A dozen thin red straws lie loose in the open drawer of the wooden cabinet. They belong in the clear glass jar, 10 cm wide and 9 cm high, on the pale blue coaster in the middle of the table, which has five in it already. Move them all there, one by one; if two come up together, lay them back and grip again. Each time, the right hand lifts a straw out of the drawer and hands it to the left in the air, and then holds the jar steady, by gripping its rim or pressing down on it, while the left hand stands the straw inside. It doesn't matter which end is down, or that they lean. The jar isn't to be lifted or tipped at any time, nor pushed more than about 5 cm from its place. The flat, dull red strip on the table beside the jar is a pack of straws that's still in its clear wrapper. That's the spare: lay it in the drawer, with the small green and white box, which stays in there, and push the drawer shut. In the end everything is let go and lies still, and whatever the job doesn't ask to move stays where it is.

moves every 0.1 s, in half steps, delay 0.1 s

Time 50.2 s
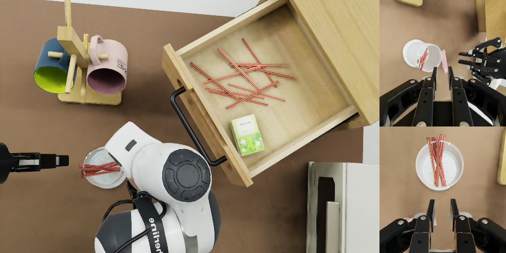C583 R484706249472596503494495600023e546616139 L452695251571570503570429500021e368615142

R570346525506486473500 L504380522494504480511
R570348527506486473500 L502380524494504480506
R577354530506486473493 L502380524493504483511
R583356534506486473493 L502380526493504483506
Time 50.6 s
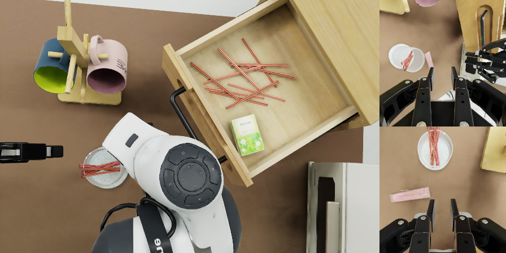C583 R493685252483598505486492599023e547614135 L452678255578563503563422498032e367615141

R598370542504486474494 L502380526493502483511
R610382551504486476500 L504382528491502483507
R611414555502488478500 L504406524491502487506
R607442558500490480500 L504428520489502489500
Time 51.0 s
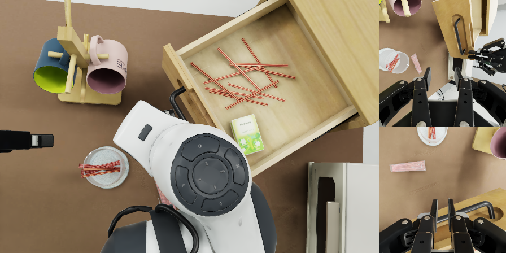C583 R505668256492599509479490597016e547615136 L453662259583556504556417497043e366615141

R601462556499492482500 L503446518489502491500
R572476542499494486500 L501464512490502495500
R573482540499494486500 L501478508490504497500
R579486540499494484500 L498488502490504499500
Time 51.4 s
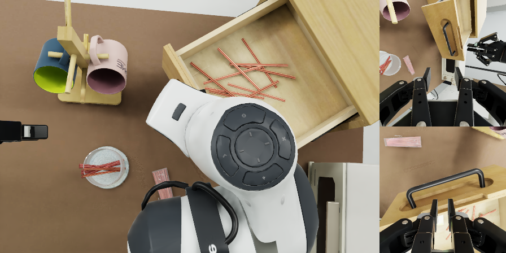C583 R518663264499600510473490596016e549617142 L453654261585552504552415497044e366615143

R594486543501494482500 L498492500490502499500
R577486534499496486500 L498494498490502501500
R579488534499496486500 L498494498490502501500
R583488536499496484500 L498494500492502501500
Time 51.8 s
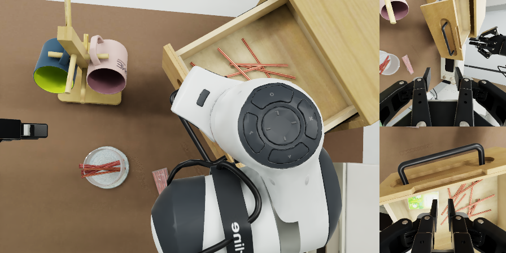C583 R529663269504599511469491595016e551619146 L453654261586552502552414499044e366616144

R596488541501494482500
R577488534499496486500
R579492536499496486500
R583496540499496484500 L502504498
